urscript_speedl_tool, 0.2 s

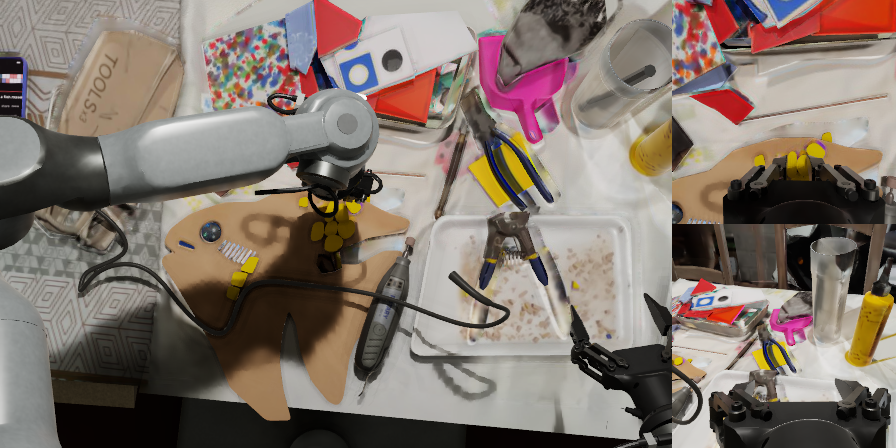R 331 1031 83, -13 61 78, 99 1 16, 89. L 2 1178 247, 0 100 0, 97 0 -23, 24. Camera 1230, 0 99 17, 100 0 0

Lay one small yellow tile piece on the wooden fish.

speedl(in_tool([0.000, 0.000, 0.000, 0.00, 0.00, 0.00]), a=5) # right
rq_move(0) # right
speedl(in_tool([0.023, 0.089, 0.006, -0.02, -0.01, 0.34]), a=5) # left
rq_move(184) # left
